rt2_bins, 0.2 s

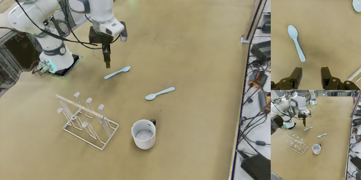R 375 -28 150, -13 -7 -99, 54 -84 -1, 40. Camera 860 -600 750, -35 56 -75, 91 41 -12

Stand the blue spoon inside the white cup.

0 126 139 117 127 131 137 93
